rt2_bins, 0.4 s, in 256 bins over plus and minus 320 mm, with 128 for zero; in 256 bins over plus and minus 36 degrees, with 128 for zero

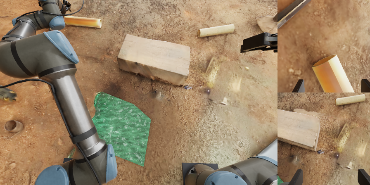R 378 -329 500, 48 1 -88, 3 -100 0, 88. L 943 517 149, 54 14 -83, 77 -48 42, 87. Camera 82 -8 834, 42 3 -91, 3 -100 -2

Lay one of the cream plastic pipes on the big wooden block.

0 128 128 128 128 128 128 0 128 106 129 94 150 171 1
